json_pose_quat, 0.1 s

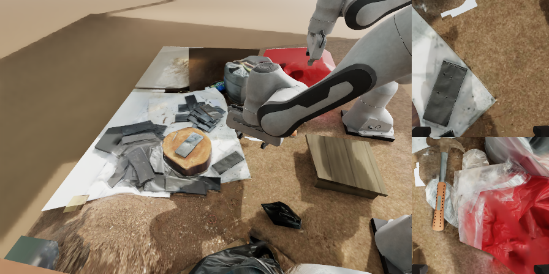R 330 -297 325, 1 -1 -100, 2 -100 1, 78. L 508 116 182, -2 0 -100, -95 32 2, 77. Camera 534 683 749, 17 -68 -71, -97 -25 1
{"right": {"position": [0.330, -0.297, 0.325], "rotation": [0.007, 1.000, 0.010, 0.007], "gripper": 0.078}, "left": {"position": [0.508, 0.116, 0.182], "rotation": [0.008, 0.583, -0.813, -0.006], "gripper": 0.077}}

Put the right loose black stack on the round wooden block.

{"left": {"position": [0.499, 0.121, 0.183], "rotation": [0.001, 0.589, -0.808, -0.002]}}
